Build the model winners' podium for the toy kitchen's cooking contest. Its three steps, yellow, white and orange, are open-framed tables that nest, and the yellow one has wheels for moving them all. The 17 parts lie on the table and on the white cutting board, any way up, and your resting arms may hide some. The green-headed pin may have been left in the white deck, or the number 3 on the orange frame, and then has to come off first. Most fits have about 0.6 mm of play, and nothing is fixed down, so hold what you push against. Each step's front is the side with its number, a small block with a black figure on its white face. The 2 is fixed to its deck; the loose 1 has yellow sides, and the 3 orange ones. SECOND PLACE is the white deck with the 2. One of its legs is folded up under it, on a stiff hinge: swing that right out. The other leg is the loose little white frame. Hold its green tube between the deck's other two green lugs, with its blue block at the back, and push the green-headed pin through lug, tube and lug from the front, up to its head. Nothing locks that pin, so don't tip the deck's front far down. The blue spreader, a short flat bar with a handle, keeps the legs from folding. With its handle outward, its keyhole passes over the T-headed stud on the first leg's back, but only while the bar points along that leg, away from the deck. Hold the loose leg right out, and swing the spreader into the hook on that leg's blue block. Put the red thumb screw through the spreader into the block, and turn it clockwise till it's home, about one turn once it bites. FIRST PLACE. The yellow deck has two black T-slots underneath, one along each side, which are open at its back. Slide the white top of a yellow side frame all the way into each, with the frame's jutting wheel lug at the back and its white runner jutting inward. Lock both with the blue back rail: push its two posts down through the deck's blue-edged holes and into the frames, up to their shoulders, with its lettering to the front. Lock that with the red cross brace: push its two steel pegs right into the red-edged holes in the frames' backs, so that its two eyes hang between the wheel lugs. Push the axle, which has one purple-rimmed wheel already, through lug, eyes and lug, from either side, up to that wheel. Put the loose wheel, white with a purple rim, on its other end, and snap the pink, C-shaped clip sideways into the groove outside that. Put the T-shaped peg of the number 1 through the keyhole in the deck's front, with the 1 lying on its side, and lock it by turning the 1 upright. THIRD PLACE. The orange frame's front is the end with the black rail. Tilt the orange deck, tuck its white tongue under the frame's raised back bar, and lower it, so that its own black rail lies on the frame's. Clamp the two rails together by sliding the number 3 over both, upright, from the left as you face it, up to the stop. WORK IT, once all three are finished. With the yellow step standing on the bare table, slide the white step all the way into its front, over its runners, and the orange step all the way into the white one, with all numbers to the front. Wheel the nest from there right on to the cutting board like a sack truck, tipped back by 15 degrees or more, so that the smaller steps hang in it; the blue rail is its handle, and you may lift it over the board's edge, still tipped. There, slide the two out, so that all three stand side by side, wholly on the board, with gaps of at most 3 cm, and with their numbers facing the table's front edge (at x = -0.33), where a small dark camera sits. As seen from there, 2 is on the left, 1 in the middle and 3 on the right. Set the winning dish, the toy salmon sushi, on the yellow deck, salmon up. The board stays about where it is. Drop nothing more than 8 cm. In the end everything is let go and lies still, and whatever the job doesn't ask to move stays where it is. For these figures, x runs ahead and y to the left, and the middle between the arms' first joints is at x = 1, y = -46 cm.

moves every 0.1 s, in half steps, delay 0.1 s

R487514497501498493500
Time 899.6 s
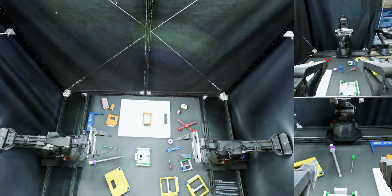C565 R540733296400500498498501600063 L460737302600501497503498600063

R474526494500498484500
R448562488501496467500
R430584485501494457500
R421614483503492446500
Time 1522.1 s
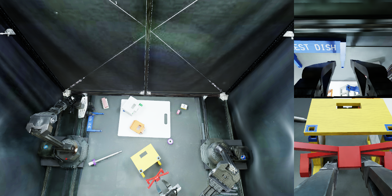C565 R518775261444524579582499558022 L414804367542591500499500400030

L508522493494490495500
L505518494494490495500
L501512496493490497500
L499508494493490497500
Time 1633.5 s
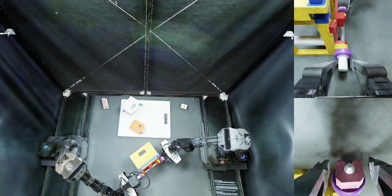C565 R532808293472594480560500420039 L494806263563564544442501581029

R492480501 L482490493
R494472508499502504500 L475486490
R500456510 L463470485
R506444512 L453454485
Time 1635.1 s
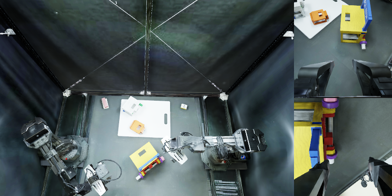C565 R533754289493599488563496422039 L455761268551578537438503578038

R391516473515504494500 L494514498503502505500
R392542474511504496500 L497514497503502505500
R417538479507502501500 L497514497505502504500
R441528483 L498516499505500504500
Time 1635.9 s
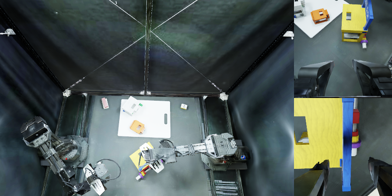C565 R508761284501600501560500420039 L453760269550579537438503578038

R501492496 L506512492
R501492496 L506510492
R500492497 L505510494
R500492497 L505512494
R500492497 L504512495
R501492496 L505512494
R500492497 L505512494
R501492496 L505512494
R500492497 L505512494
R501492496 L505512494
R500492497 L505510494
R500492497 L505512494
R500490497 L504512495
R501492496 L504512495
R501492498 L504512495
R502498494 L504512495
R506506492 L505512494
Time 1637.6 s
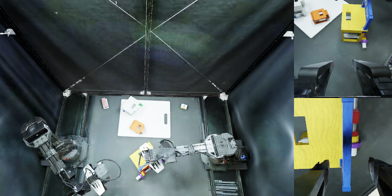C565 R508761284501600500560500420039 L453760269550579537438503578038

R503524497497500500500 L505510494
R500540503 L505512494
R500542503498500499500 L504512495
R502542501 L504512495
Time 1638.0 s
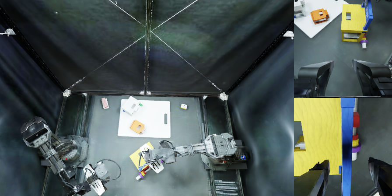C565 R509766284501600500559499420039 L453760269550579537438503578038

R502530501 L504512495
R502524501 L504512495
R497514503 L505512494
R499506502 L505512494
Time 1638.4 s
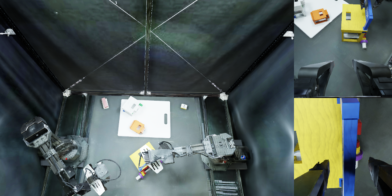C565 R509772284502600500559499420039 L453760269550579537438503578038

R499502502499498502461 L504512495
R500498503499498502461 L505512494
R502498501499500502475 L504512495
R500496503499500502492 L504512495
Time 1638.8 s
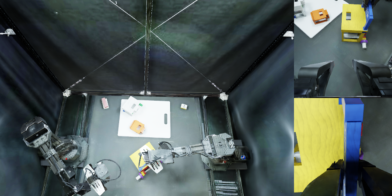C565 R509774284502600500560499420010 L453760269550579537438503578038

R502496501500500500492 L505512494
R502496501500500500492 L504512495
R502496501 L504512495
R500496503 L504512495
R500494503 L504512495
R502496501 L504512495
R498490499 L504512495
R497484497499500504492 L504508495
R497486497 L503506497
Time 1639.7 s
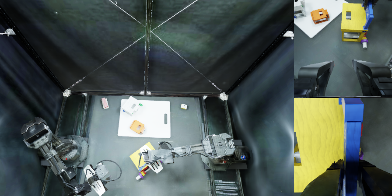C565 R509774284502600500560499420010 L454761268549579538438501578038

R497486497 L503502497
R497486497
R498488496
R497486497
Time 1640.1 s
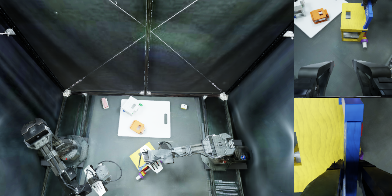C565 R509774284502600500560499420010 L454762268549579538438501578038

R497486497
R497486497
R498488499
R497486500
R497486497
R498486499
R497486497
R497486497
R494470498499498507492
R494456498500496510492
R493452499498486512492
R494456498498474509492
R494460501498456509492
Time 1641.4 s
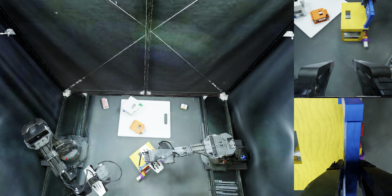C565 R509772284501600500562499422010 L454762268549579538438501578038

R494462501498444509492
R496470502499434507492
R495478503498430506492
R495480503499428507492
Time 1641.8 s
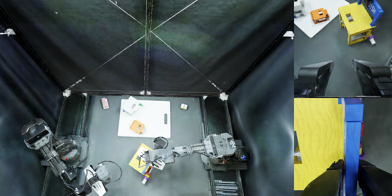C565 R509771284502600500588499452010 L454762268549579538438501578038

R493478502499426507492
R493478502499426507492
R494478501499426507492
R495480503501426506492
